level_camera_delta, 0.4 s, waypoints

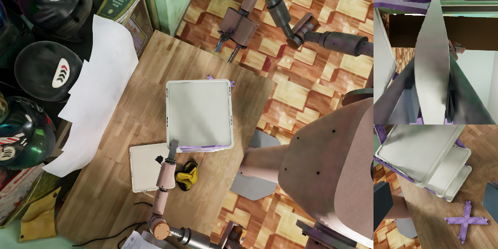R 149 859 420, -34 71 -61, -57 36 74, 77. L -50 843 51, 24 0 97, 0 -100 0, 15. Camera 1360, -1 99 15, 100 1 0

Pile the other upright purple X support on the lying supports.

R458413434475465532501 L500500500500500500485
